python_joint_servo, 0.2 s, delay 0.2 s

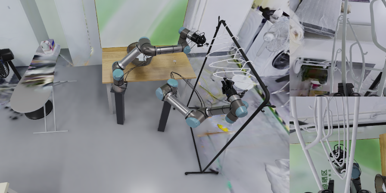R joints 141 -182 56 -56 -124 273, -262 -643 581, 96 29 3, 1 7 -100, 30. L joints 20 -46 43 -173 -145 89, 204 -537 588, -58 -82 -3, 4 -7 100, 7. Camera -1387 -127 1539, 65 5 -76, 16 -98 7
right.servo_j([2.466, -3.178, 0.972, -0.974, -2.168, 4.764])
right.gripper.move(0.030)
left.servo_j([0.345, -0.799, 0.742, -3.023, -2.529, 1.545])
left.gripper.move(0.007)

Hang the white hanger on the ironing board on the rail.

left.servo_j([0.344, -0.798, 0.794, -3.075, -2.528, 1.547])
left.gripper.move(0.003)
